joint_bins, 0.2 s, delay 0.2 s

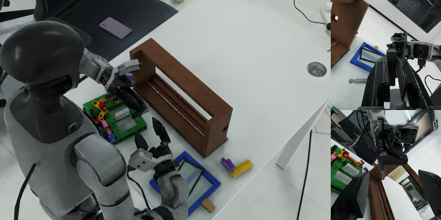R joints 2 -29 7 14 -6 -75 32, 185 -70 150, 37 92 16, 54 -35 76, 65. L joints -53 66 -68 -18 -88 8 -34, 211 -24 170, -1 -99 -10, -83 -5 56, 12. Camera -168 -475 1054, 40 38 -84, 69 -72 0

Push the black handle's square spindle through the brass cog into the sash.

125 136 129 119 121 140 128 212 128 128 128 128 128 128 128 0
